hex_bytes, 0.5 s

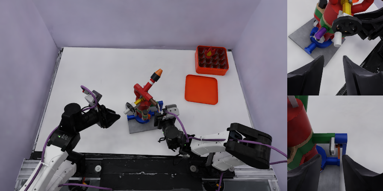R 82 836 407, -24 12 96, 97 7 24, 34. L -120 766 360, 76 26 59, 64 -45 -62, 32. Camera 965, 0 86 51, 100 0 0

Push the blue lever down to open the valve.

CD69A768B9B46EE7ED9A4CA67116C6A278D59AFA26
